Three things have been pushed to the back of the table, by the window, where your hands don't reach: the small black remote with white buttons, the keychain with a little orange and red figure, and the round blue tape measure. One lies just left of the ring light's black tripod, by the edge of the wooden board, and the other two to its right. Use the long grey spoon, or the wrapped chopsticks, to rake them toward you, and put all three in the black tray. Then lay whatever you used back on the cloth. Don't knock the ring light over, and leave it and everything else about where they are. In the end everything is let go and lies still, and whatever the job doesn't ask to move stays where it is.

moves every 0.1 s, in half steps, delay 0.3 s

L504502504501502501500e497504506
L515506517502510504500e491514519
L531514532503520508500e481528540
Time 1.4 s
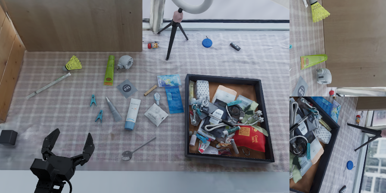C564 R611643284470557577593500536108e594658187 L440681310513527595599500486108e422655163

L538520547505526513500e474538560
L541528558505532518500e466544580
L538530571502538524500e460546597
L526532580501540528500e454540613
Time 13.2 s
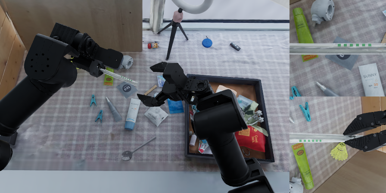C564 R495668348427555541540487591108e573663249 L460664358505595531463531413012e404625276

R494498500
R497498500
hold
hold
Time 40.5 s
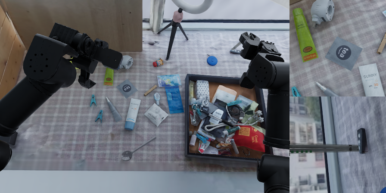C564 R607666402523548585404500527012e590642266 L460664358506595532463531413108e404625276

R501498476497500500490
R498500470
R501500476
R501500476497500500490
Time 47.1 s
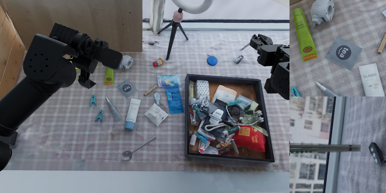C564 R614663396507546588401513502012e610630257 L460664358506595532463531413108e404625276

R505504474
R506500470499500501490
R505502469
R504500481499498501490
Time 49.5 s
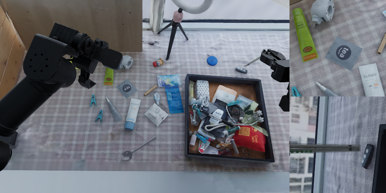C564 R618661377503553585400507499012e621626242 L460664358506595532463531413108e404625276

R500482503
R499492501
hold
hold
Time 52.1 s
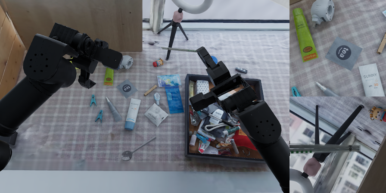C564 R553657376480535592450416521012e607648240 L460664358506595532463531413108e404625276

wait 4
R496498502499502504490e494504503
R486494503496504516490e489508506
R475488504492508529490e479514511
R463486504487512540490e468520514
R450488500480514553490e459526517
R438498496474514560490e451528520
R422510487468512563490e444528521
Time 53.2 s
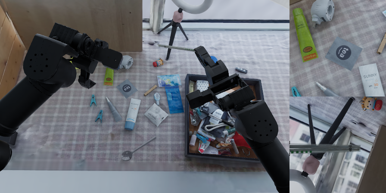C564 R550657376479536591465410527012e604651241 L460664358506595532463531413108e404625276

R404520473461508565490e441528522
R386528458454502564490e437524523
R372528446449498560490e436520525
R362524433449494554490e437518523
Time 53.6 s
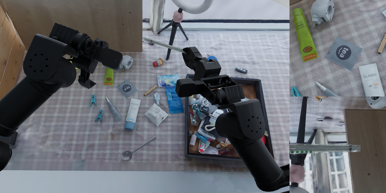C564 R537659374470544585509413549012e594656244 L460664358506595532463531413108e404625276

R362516422453488547490e440514520
R370508416456484538490e447510516
R392502423463486531490e455506515
R418494439474488522490e465504511
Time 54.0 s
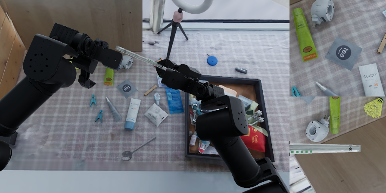C564 R511666362448556564539448576012e582660249 L460664358506595532463531413108e404625276

R452494463485492510490e479502508
R480494486494496503490e490500505
R493494499
hold
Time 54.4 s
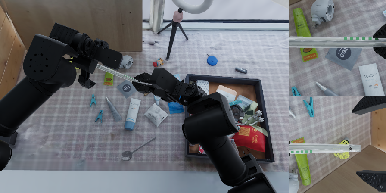C564 R491667347432558545539476589012e574662251 L460664358506595532463531413108e404625276

hold
hold
hold
hold
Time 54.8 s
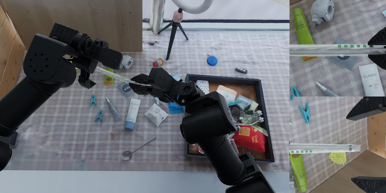C564 R489666346430558543538478590012e572662251 L460664358506595532463531413108e404625276

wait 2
L500500500500500500460
L500500500500500500460
L500500500500500500460
L500500500500500500460
L500500500500500500460
L500500500500500500460
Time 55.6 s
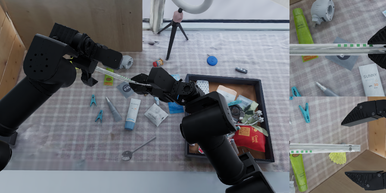C564 R489666346430558543538478590012e572662252 L460664358506595532463531413080e404625276

L500500500500500500460
L500500500500500500465
L500500500500500500477
L500500500500500500489
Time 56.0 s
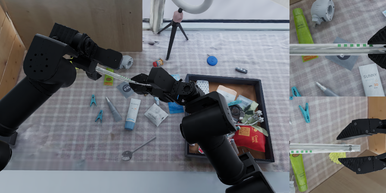C564 R489666346431558543538478590012e572662252 L460664358506595532463531413029e404625276

L500500500500500500489
L500500500500500500489
R501500499500500500540
R501500499500500500540
R501500501501500501540
R501500501501500501540
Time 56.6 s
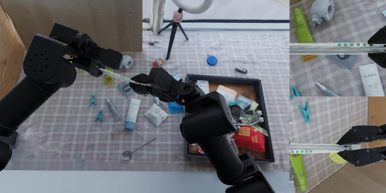C564 R489666346431558543538478590016e572662251 L460664358506595531463531413012e404625276

R501502499500500500533
R500500500500500500522
R501500501500502500510
hold
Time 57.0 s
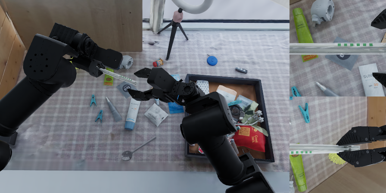C564 R489666346430557543537478590064e572662251 L460664358506595531463531413012e404625276

hold
hold
hold
hold
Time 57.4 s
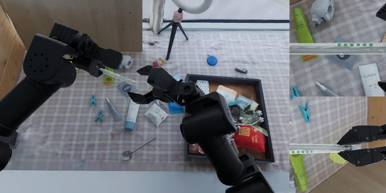C564 R489667346430557543538478590080e572662251 L460664358506595531463531413012e404625276

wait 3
L486504509499494499490e500502500
L444514530497476497490e498506496
L384530550494452492490e494512492
L330550555491432489490e490516488
L289570540487420490490e488518486
L274588510484418491490e490520485
L279596478483420492490e488520483
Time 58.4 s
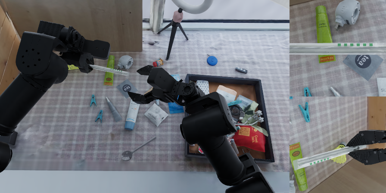C564 R489666346431557544538478590080e572662251 L444668366502595530485530406012e403626275

L305596451481428493490e490516485
L351580442483444495490e493512487
L410552456489466498490e496508493
L465520481496486499490e500504497
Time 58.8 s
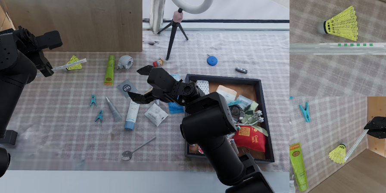C564 R489666346431557544538478590080e572662251 L400685366493598519540520411012e401630272

L494504497
hold
hold
hold
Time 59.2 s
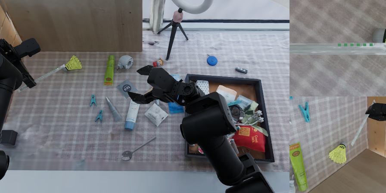C564 R489666346431557544538478590080e572662251 L383694360492599511558514420012e400631270

hold
R503502506e501498501
R515506525499508501500e502496504
R533510553499518504500e502494510
R552514579499526504500e503492514
R571520597499532504500e503488517
R588522608499538507500e505486518
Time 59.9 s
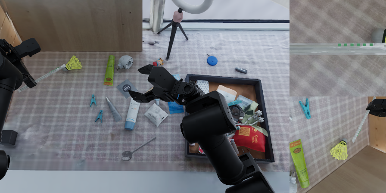C564 R491667350432557546542478588080e572662252 L383694360492599511558513420012e400631271

R608528613497544509500e505486521
R628534612495550509500e506482522
R642538606495554509500e506480525
R654540596493556507500e506480525
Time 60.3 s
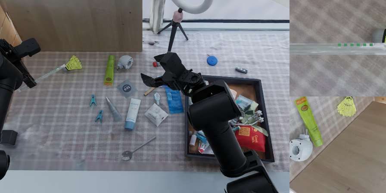C564 R506672370443554562564481575080e573660255 L383694360492599511559513420012e400631271

R664546580490558507500e506478525
R663548563489556509500e508478524
R657552543489554509500e508480521
R648554524489552509500e508482518
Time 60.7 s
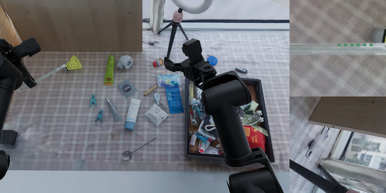C564 R535681390468555577589488545080e574656259 L383694360492599511559513420012e400631271

R632552509486546509500e508482515
R615546498486540506500e506482517
R593536494489534506500e506486514
R566528491492524506500e506490508
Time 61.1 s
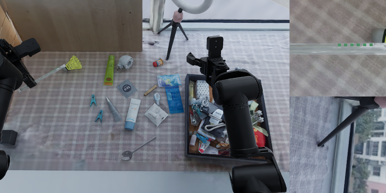C564 R565692397495561579600497509080e575653263 L383694360492599511559513420012e400631271

R541516495496514502500e504494504
R520502499500506500500e504496501
R510498501
R510498501
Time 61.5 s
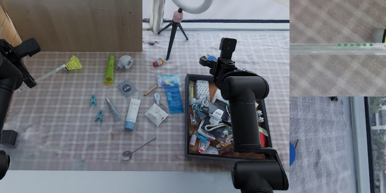C564 R581700396509567574599500488080e575651265 L383694360492599511559513420012e400631271

R510498501
R510498501
R510498501
R510498501
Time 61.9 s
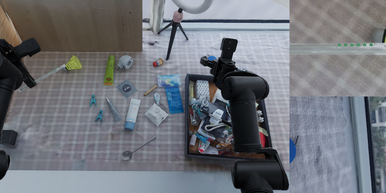C564 R582700396510567574599500486080e575651265 L383694360492599511559513420012e400631271

R508498500
R504496501
R503498500
hold
hold
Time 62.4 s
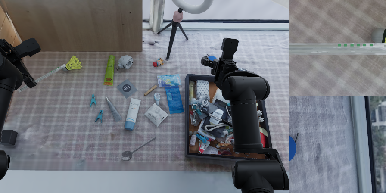C564 R583700396511567574599500486080e576650265 L383694360492599511559513420012e400631271

hold
R503506508
R503516517
R502514516
R498514514499500501496
R495518520
R492516517
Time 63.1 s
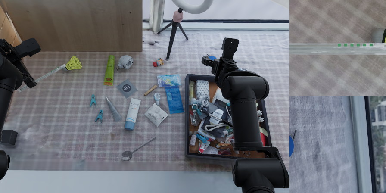C564 R584702398511567574599500486080e575649267 L383694360492599511559513420012e400631271

R490516513
R490518513
R489518509
R489512506e502488510
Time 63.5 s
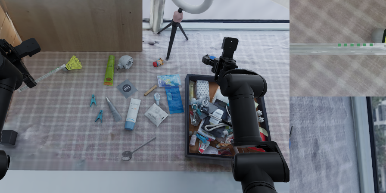C564 R585705401511567574599500485077e574646270 L383694360492599511559513420012e400631271

R489508503e506492505
R503506500
R504504501500500497460
R501502501500500497460
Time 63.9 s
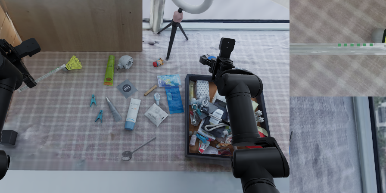C564 R583708402510567574599501486077e573644272 L383694360492599511559513420012e400631271

R500500500500500500460
R497500500500500500460
R497500500500500500460
R497500500500500500460
